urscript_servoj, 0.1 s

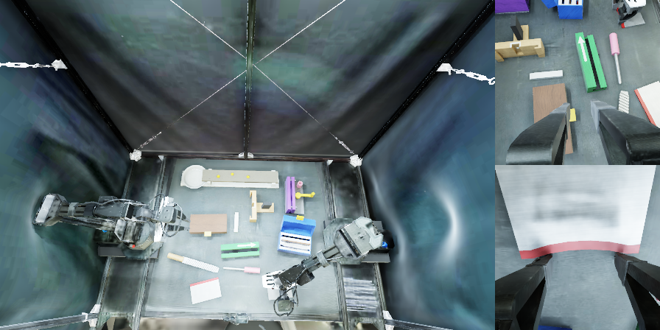R joints 28 15 27 -1 48 -65, -166 -152 13, 1 0 -100, -9 100 0, 54. L joints -2 -50 40 1 50 -1, -4 210 302, -2 -76 -65, -100 4 -1, 18. Camera -218 -1 1239, 44 -1 -90, 2 -100 2
servoj([0.4841, 0.2605, 0.4649, -0.0114, 0.8314, -1.1431]) # right
rq_move(33) # right
servoj([-0.0430, -0.8722, 0.6995, 0.0259, 0.8747, -0.0154]) # left
rq_move(182) # left

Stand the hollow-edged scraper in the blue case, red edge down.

servoj([0.5545, 0.3026, 0.3868, -0.0028, 0.8629, -1.1919]) # right
rq_move(31) # right
rq_move(181) # left
